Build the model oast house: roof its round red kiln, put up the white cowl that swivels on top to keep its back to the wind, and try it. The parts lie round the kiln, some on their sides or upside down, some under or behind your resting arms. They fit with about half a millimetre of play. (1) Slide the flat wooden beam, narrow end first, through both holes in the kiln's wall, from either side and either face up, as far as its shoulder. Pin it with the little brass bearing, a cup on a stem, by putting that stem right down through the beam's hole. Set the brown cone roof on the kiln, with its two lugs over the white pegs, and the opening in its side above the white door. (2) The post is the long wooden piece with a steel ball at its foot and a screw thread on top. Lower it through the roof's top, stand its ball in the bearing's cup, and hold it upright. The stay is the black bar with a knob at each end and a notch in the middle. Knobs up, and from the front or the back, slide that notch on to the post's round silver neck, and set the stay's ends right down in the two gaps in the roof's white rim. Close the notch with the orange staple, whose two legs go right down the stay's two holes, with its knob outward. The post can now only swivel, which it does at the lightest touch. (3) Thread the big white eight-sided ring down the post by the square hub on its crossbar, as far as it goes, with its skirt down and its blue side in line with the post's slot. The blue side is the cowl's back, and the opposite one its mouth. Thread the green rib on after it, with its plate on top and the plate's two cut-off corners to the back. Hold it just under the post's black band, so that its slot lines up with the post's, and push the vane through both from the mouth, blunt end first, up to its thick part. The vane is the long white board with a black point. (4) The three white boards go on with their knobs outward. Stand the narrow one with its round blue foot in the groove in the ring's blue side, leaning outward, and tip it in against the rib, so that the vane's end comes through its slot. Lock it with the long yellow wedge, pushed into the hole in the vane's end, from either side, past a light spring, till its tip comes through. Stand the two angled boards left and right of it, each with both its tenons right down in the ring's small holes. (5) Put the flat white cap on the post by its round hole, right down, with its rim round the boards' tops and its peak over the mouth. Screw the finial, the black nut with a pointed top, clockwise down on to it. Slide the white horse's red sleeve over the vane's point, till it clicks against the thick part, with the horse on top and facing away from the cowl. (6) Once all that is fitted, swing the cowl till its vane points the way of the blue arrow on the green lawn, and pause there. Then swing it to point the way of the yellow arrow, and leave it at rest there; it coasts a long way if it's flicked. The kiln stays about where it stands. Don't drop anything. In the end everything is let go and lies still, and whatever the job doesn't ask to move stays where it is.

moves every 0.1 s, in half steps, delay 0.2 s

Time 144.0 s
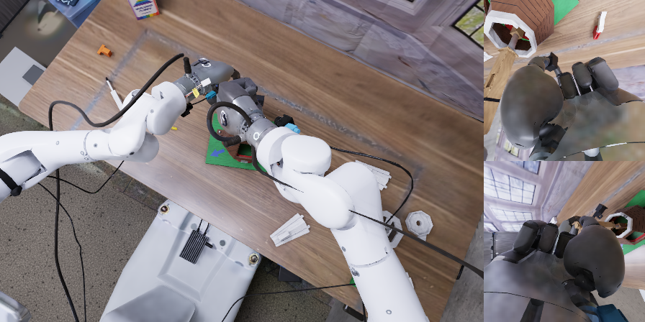C577 R502660321535564569587504452012e553623200 L495692337534594495512501599013e380659284

L501508480
L501508480
L500506484
L502506484501500502490
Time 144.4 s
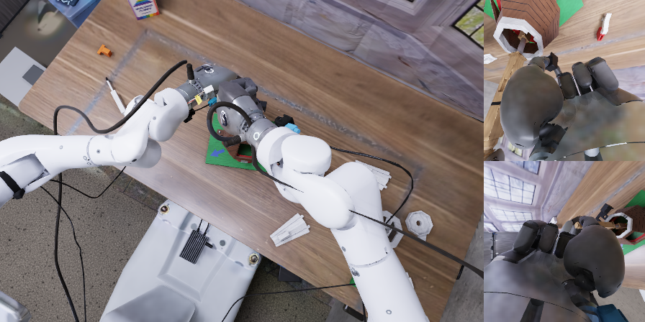C577 R502660321535564569587504452012e553623200 L495693333534594495513501599013e381661283

L502506484e506518485
L503504486e504520482
L503506488
L499504498
